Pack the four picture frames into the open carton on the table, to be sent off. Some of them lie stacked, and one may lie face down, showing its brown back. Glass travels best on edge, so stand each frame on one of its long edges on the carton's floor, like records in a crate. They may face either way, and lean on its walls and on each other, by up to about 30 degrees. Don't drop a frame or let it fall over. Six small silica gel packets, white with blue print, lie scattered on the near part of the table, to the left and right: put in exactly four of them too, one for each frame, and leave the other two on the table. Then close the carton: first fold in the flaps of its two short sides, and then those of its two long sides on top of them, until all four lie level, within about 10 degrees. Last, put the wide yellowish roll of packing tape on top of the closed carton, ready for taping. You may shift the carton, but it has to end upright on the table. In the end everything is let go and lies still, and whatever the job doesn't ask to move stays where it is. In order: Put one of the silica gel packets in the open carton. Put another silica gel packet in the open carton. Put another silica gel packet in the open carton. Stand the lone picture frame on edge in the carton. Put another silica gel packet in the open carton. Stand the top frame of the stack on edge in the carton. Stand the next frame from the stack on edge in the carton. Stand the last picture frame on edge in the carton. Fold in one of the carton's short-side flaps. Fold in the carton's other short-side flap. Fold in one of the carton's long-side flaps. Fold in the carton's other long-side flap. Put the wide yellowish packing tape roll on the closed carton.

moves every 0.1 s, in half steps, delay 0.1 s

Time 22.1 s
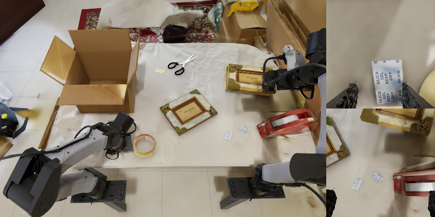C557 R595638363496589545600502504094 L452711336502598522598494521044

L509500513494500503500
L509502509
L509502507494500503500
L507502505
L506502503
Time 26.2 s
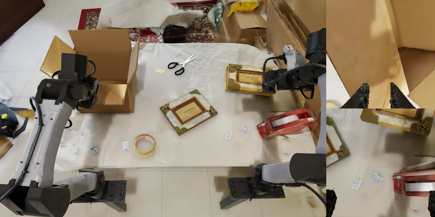C557 R595638363496589545600502504094 L431644367491577563525441577023

L495466529513488491500
L496472518510492495500
L495476512510496497500
L495476512508496497500
L495476512508498499500
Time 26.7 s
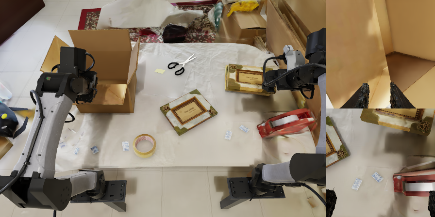C557 R595638363496589545600502504094 L431643369491577564519439577023

L497476512508498499500
L499482508508498499500
L499488506
L498494504
L498496502
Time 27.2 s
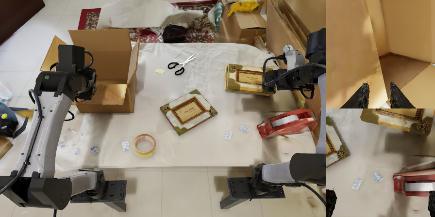C557 R595638363496589545600502504094 L430641370491575566518436575023

hold
hold
hold
hold
L505506484496508504519
L509512469495516510519
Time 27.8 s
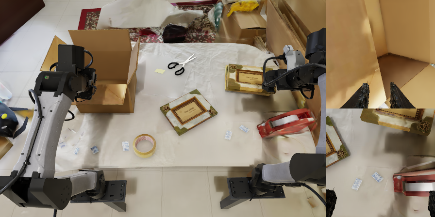C557 R595638363496589545600502504094 L430640371491574566518436574031

L522532432492530519510
L535554394486544525500
L545582371483556532500
L546598367479560536500
L545622375475562538500
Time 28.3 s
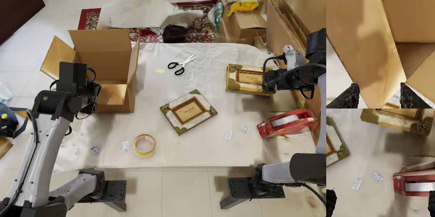C557 R595638363496589545600502504094 L437646355498573568541438567041

L544632386473562539500
L546640404473562539500
L547642417475564536500
L547642442475568536500
L549638463477570534500
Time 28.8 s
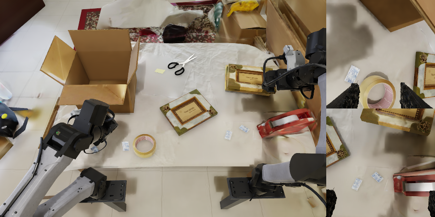C557 R595638363496589545600502504094 L448670337510581558576456549041

L548630496476568528500
L554628517474570524500
L545614526472560519500
L535598527473550514500
L523568514479536508500
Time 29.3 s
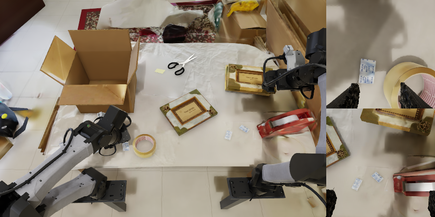C557 R595638363496589545600502504094 L454693341509592538594480528041

L516550501482526504500
L511534489488520501500
L506524481490514501500
L504520478490512499500
L502520476488510499500
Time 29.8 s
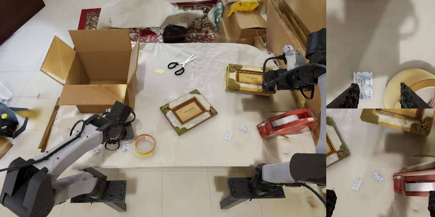C557 R595638363496589545600502504094 L456696344509593535596482522041

L502520476488510501500
L502520474488510501500
L502520476490508501500
L498518478490506501500
L496514482492504501500
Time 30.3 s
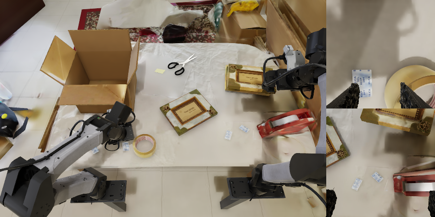C557 R595638363496589545600502504094 L456698342511594532597482519041

L497506490
L497506492
L495504494
L495504494
L495502494
L498502496
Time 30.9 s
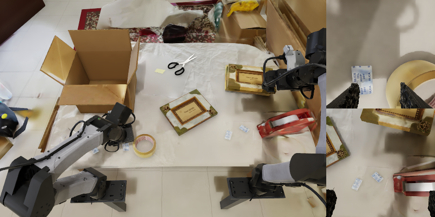C557 R595638363496589545600502504094 L457699341512595530597482518041

hold
hold
hold
L498508498496498502500
L496514496494498505500
L493530491487498509500
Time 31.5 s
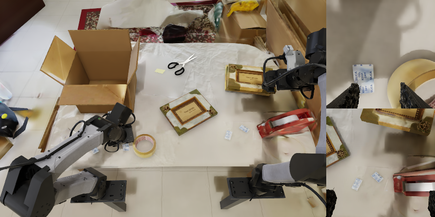C557 R595638363496589545600502504094 L456700341511595528597484518041

L493542487481498512500
L491544485479498512500
L491540487481498512500
L493528491487498509500
L495522492491500507500
